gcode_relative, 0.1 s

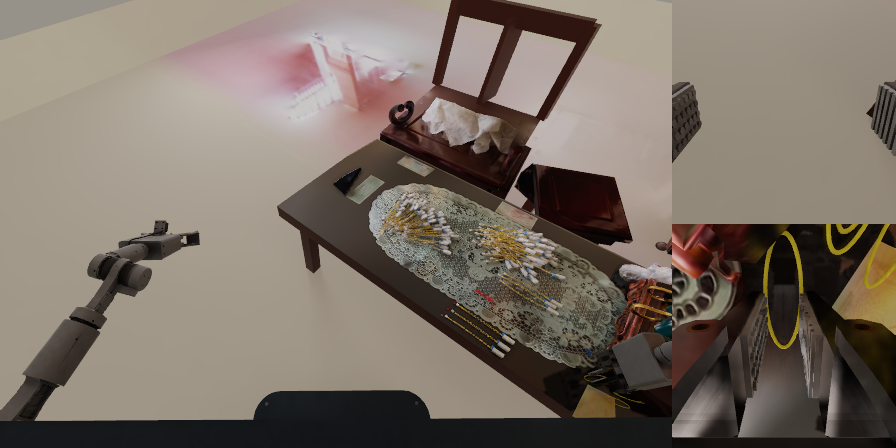R 253 -655 15, 1 6 -100, -100 7 -1, 16. L 600 452 178, 72 2 -69, 1 -100 -2, 81. Base. Camera 64 2 912, 61 1 -79, 0 -100 -1

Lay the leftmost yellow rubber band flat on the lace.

T1 G91 G1 X1.7 Y1.5 Z2.0 A0.1 B-0.1 C0.3 S15.3
